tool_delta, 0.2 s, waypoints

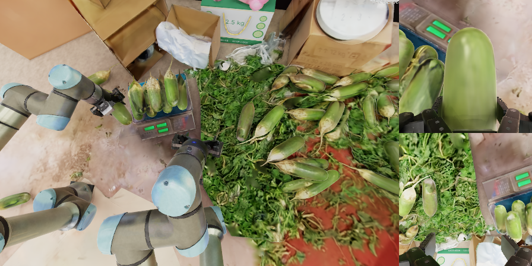R -45 600 98, 9 88 48, -98 0 18, 87. L -447 776 268, -1 100 2, -75 0 -67, 70. Camera 1029, -8 98 18, 100 8 0

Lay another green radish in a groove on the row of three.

R500500500500500500501 L526446478501499520477
